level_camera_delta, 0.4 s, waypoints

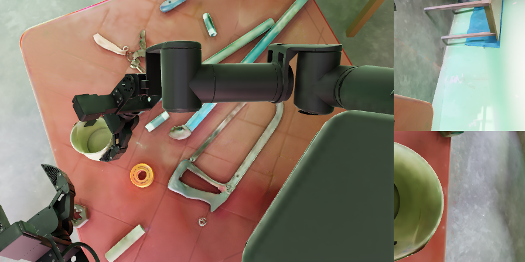R -256 770 196, -61 72 -33, -48 0 88, 93. L -349 624 84, -63 25 74, 76 1 65, 108. Camera 836, 0 96 28, 100 0 0

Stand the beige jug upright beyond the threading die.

R500510501501500500480
